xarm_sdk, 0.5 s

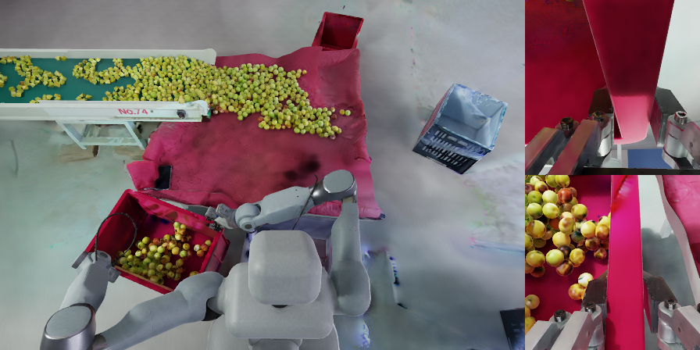R 335 297 455, 20 66 -73, 96 -28 0, 24. L 163 752 466, 26 52 -81, -90 44 0, 23. Camera -103 44 1624, 51 0 -86, 0 -100 0
right.set_servo_cartesian([335.3, 297.2, 454.7, 179.6, -43.3, 73.9])
right.set_gripper_position(202)
left.set_servo_cartesian([162.6, 751.8, 465.6, -179.9, 35.7, -116.0])
left.set_gripper_position(190)

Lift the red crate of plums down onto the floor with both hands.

right.set_servo_cartesian([331.1, 297.6, 432.3, 179.3, -42.9, 74.6])
right.set_gripper_position(0)
left.set_servo_cartesian([159.9, 750.1, 442.4, -180.4, 35.3, -116.4])
left.set_gripper_position(0)
